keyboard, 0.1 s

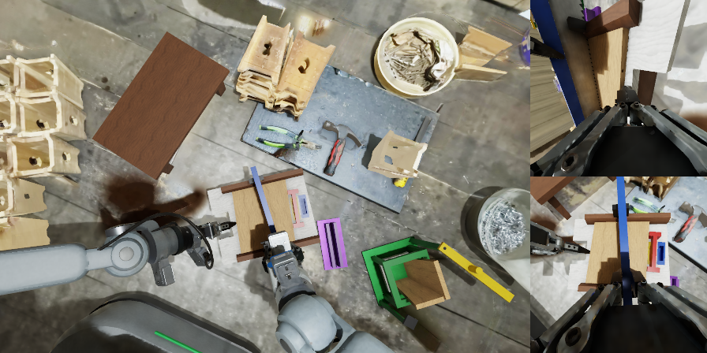R 25 813 -77, -14 90 41, 95 1 31, 14. L -86 877 -49, 69 70 17, -68 71 -16, 0. Camera 1003, 0 100 9, 100 0 0

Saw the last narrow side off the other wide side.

R> a1 w3 x14
